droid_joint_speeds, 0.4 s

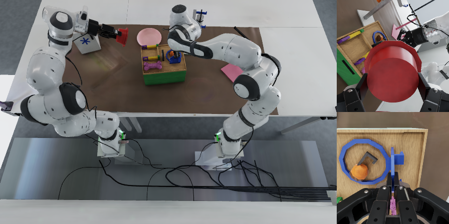R joints 21 5 19 -105 -2 110 125, 444 -29 225, -1 1 -100, -99 -13 1, 6. L joints -11 -23 18 -127 -55 94 42, 445 292 395, 7 -88 -48, -43 -46 78, 75. Camera -310 20 1193, 36 -1 -93, 1 -100 1

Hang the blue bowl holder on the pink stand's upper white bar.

[0.00, -0.04, 0.00, 0.20, 0.02, -0.24, -0.03, 1.00, 0.00, 0.00, 0.00, 0.00, 0.00, 0.00, 0.00, 0.61]
